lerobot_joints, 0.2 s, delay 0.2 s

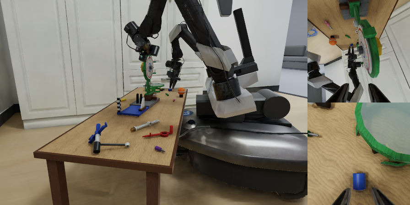R joints -34 121 -38 -15 25 -70, 265 -463 332, 23 16 -96, 63 -78 2, 32. L joints -31 104 -58 -19 -51 -127, 319 16 589, 1 -95 -30, 98 -6 21, 30. Camera 76 1048 600, 21 -95 -25, -98 -21 0
{"right_j1.pos": -34.2, "right_j2.pos": 120.7, "right_j3.pos": -38.1, "right_j4.pos": -15.2, "right_j5.pos": 25.1, "right_j6.pos": -70.1, "right_grip.pos": 34, "left_j1.pos": -30.6, "left_j2.pos": 103.6, "left_j3.pos": -58.1, "left_j4.pos": -18.5, "left_j5.pos": -51.2, "left_j6.pos": -126.5, "left_grip.pos": 32}

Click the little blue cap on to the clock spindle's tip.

{"right_j1.pos": -32.2, "right_j2.pos": 123.5, "right_j3.pos": -38.1, "right_j4.pos": -18.3, "right_j5.pos": 24.3, "right_j6.pos": -68.3, "right_grip.pos": 35, "left_j1.pos": -30.6, "left_j2.pos": 103.6, "left_j3.pos": -58.1, "left_j4.pos": -18.5, "left_j5.pos": -51.2, "left_j6.pos": -126.5, "left_grip.pos": 32}
